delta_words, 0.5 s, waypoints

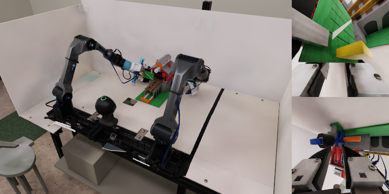R 195 620 1080, -35 53 77, -85 17 -50, 32. L 29 648 1165, 86 50 7, -37 71 -60, 37. Camera 840, 0 57 82, 100 0 0

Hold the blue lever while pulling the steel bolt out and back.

R right 0 tipaway 1 close 32 L up 1 tipaway 0 close 37
